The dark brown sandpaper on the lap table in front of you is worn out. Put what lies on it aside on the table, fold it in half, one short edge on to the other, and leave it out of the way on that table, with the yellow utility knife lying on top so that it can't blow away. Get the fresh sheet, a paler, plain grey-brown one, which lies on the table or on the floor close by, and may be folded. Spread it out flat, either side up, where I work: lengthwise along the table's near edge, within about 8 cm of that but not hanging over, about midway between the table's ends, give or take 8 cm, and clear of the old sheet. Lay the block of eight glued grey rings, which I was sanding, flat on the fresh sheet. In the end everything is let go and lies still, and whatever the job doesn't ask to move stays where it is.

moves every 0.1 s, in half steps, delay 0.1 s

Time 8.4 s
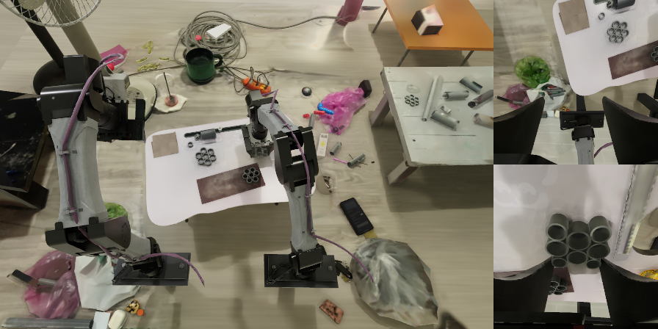C561 R518727384498599511598499520065 L426653351502587548600499498087

R493498504
R497498504
R499500503
R499500503
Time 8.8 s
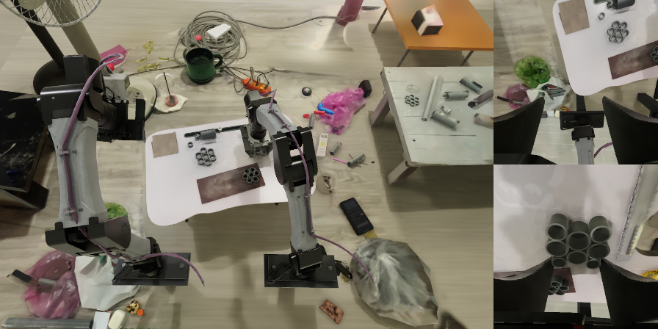C561 R517727384498599511598499521065 L426653351502587548600499498087

hold
R500496504500500500523
R500492504503500501523
R500452504505498502517
R502408504507500501500
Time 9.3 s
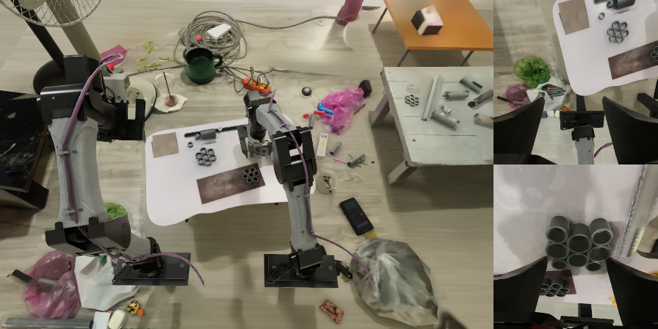C561 R517726384498600509598500520087 L426653351502587548600499498087

R497368499516494505500
R493346495530486509500
R485380465534464511500
R481424435534446513500
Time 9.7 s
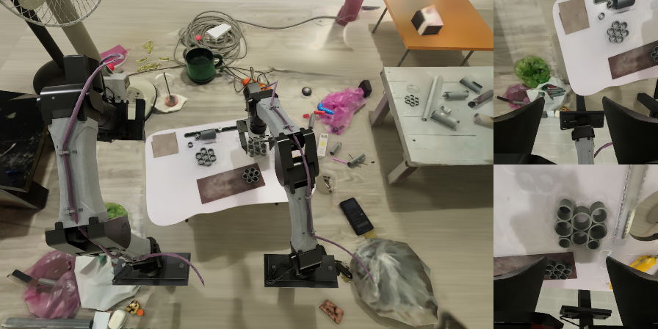C561 R514710383492597521596502528087 L426653351502587548600499498087

R482496396523428508500
R484548374513420502500
R491556387505426497500
R495540407504438498500
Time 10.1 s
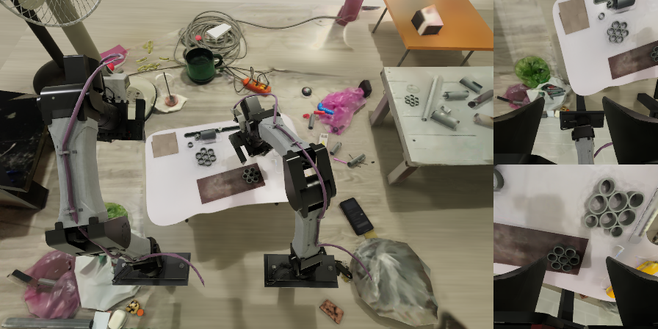C561 R511718368482596523583502556087 L426653351502587548600499498087

R500508450507460501500
R506488474508476502500
R508478489508486502500
R508478489507492501500
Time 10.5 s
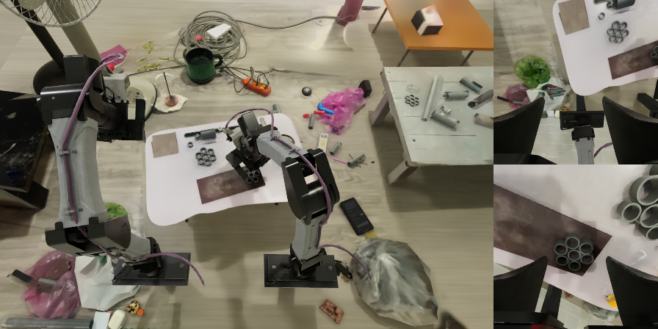C561 R510721363478596520573502568087 L426653351502587548600499498087

R509480491507494501500
R510480490507494501500
R508482493505496502500
R505490497
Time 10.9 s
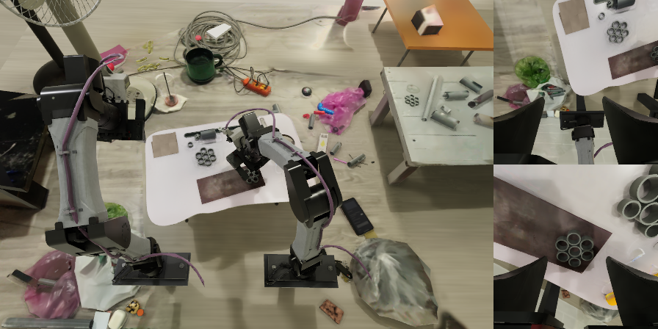C561 R510719362477595522571501570087 L426653351502587548600499498087

R504498498
R503502496
hold
hold
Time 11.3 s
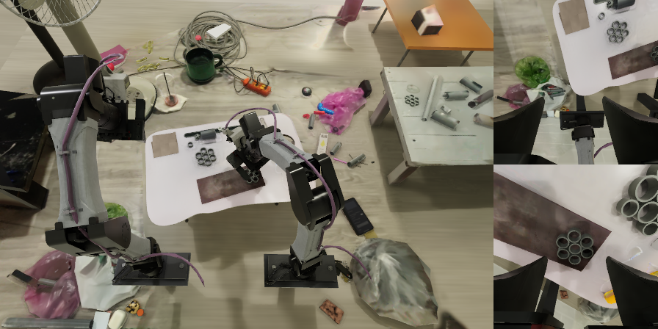C561 R510719361477595522571501571087 L426653351502587548600499498087

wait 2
R498516496
R493530492500498500500
R496542493
R501546497
R499536498
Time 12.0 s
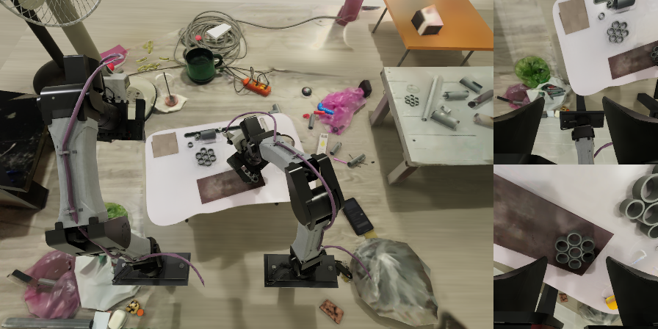C561 R510722362476594524571500571087 L426653351502587548600499498087

R500530496494500497500
R502526495494500497495
R502526495494500497495
R502526495494500497490
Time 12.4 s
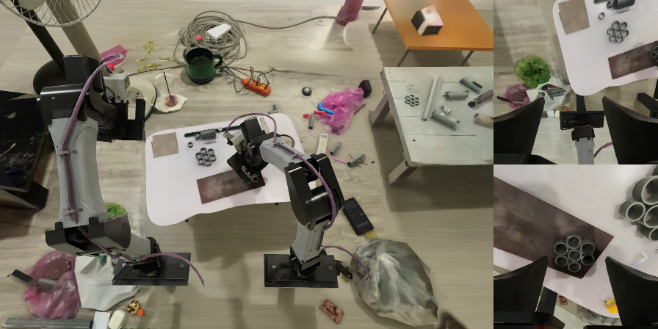C561 R510723362476594525571500571081 L426653351502587548600499498087

R500524496494500497490
R500520496494500497490
R501512497496500497490
R500504500499500498490
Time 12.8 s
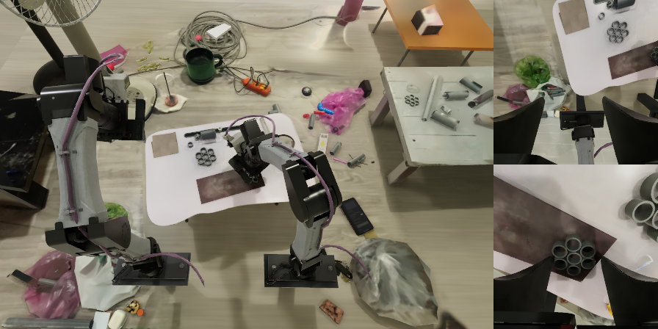C561 R510726361477595522571501571066 L426653351502587548600499498087

R498500501500500500490
R498500501500500500490
R499500503500500500490
R499500503500500500490
